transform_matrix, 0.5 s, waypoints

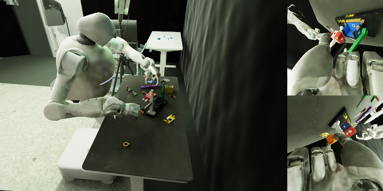R 387 -201 115, 35 54 -76, -85 52 -1, 17, tips -48 -82 193, -47 -107 193, -28 -80 96, -7 -84 89, 10 -90 78. L 445 124 156, -18 -69 -70, 97 -24 0, 75, tips -53 52 198, -53 139 198, -25 77 97, -6 79 93, 13 85 83. Camera 473 -1095 816, -6 84 -53, 100 7 0
right matrix: -0.393 -0.852 0.347 0.387 -0.655 0.524 0.544 -0.201 -0.645 -0.013 -0.764 0.115; gripper: 0.017; thumb: -0.048 -0.082 0.193; index: -0.047 -0.107 0.193; middle: -0.028 -0.080 0.096; ring: -0.007 -0.084 0.089; little: 0.010 -0.090 0.078
left matrix: 0.167 0.970 -0.175 0.445 0.684 -0.242 -0.688 0.124 -0.710 -0.005 -0.704 0.156; gripper: 0.075; thumb: -0.053 0.052 0.198; index: -0.053 0.139 0.198; middle: -0.025 0.077 0.097; ring: -0.006 0.079 0.093; little: 0.013 0.085 0.083

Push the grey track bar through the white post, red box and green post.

right matrix: -0.392 -0.852 0.347 0.386 -0.655 0.523 0.546 -0.202 -0.646 -0.013 -0.763 0.115; gripper: 0.000; thumb: -0.049 -0.082 0.193
left matrix: 0.169 0.971 -0.167 0.496 0.688 -0.238 -0.686 0.124 -0.706 0.001 -0.708 0.141; gripper: 0.078; index: -0.052 0.139 0.198
